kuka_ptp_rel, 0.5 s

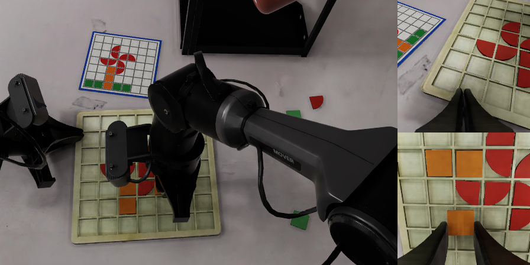R joints 44 116 -76 11 55 -55, 259 -30 36, -5 8 -100, 100 7 -4, 23. L joints -3 124 -44 78 -52 -26, 347 118 15, 30 -77 -56, -93 -37 1, 0. Camera 5 -1 702, 45 -10 -89, -3 -99 10

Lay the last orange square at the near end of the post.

R: PTP_REL {A1 7.84, A2 2.71, A3 -3.22, A4 -1.15, A5 2.58, A6 9.35}
R: GRIP(12.3)
L: PTP_REL {A1 0.02, A2 0.01, A3 0.01, A4 -0.04, A5 -0.02, A6 0.10}
